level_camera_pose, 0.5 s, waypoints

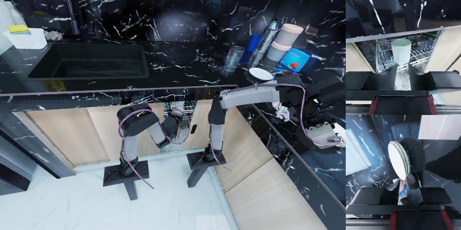R 603 356 364, 82 56 -11, -55 83 8, 18. L 93 603 616, 17 -16 97, 99 1 -17, 33. Camera 416, 8 72 69, 99 -11 0
R651589341582556489445583508018 L523651404517484597599501483033

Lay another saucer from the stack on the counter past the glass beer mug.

R653594341582556489445583508019 L523651404517484597598501483034
